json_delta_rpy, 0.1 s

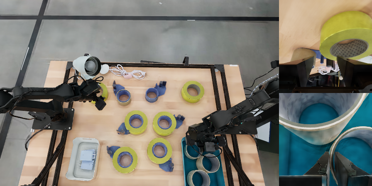R -159 -293 48, -49 1 -87, 1 100 0, 7. L 122 248 67, 38 -44 -82, 75 67 -1, 49. Camera -305 20 1040, 42 1 -91, 2 -100 0

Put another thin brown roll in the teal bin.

{"right": {"position": {"x": 0.4, "y": 0.1, "z": 0.0}, "grip": 0.27}, "left": {"position": {"x": -0.4, "y": 0.2, "z": -7.0}, "rotation": {"roll": 0.1, "pitch": 0.0, "yaw": 0.3}, "grip": 0.60}}
